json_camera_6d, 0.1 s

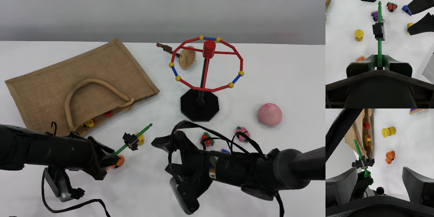R 4 108 612, -75 -5 66, 37 79 48, 76. L -121 113 622, 61 22 76, 60 50 -63, 17. Camera 698, -2 -54 -84
{"right": {"position": [0.004, 0.108, 0.612], "rotation": [0.549, -0.606, 0.576, 0.369, 0.794, 0.483], "gripper": 0.076}, "left": {"position": [-0.121, 0.113, 0.622], "rotation": [0.518, -0.838, -0.171, 0.598, 0.497, -0.628], "gripper": 0.017}}

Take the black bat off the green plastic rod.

{"right": {"position": [-0.019, 0.094, 0.612], "rotation": [0.548, -0.659, 0.515, 0.373, 0.744, 0.555], "gripper": 0.077}, "left": {"position": [-0.121, 0.113, 0.622], "rotation": [0.518, -0.838, -0.171, 0.598, 0.497, -0.628], "gripper": 0.001}}
